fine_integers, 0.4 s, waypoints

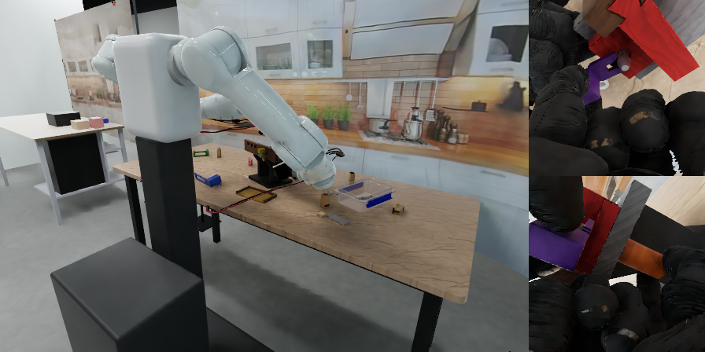R 454 -125 97, 87 40 -29, 40 -92 -7, 14, tips -3 -135 191, -7 -162 189, 6 -121 123, 17 -127 123, 27 -118 106. L 433 -166 167, -19 -19 -96, 82 -58 -5, 10, tips 3 124 193, -7 150 197, 3 115 136, 20 117 137, 34 114 113. Camera -528 -766 485, 75 57 -34, 60 -80 0
45415,-12522,9703,-22686,-4124,-16662,1430,-271,-13452,19114,-710,-16194,18887,564,-12112,12348,1743,-12664,12331,2734,-11845,10564,43272,-16613,16685,26907,14055,-3959,1049,311,12382,19302,-708,15008,19656,318,11478,13610,2027,11697,13698,3353,11377,11271

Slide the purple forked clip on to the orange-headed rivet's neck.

45418,-12530,9700,-22679,-4125,-16666,0,-322,-13500,19106,-750,-16272,18928,562,-12113,12344,1741,-12663,12327,2734,-11845,10563,43582,-16100,16695,26802,14158,-4088,0,290,12387,19303,-723,15036,19670,311,11480,13599,2027,11697,13697,3348,11379,11263
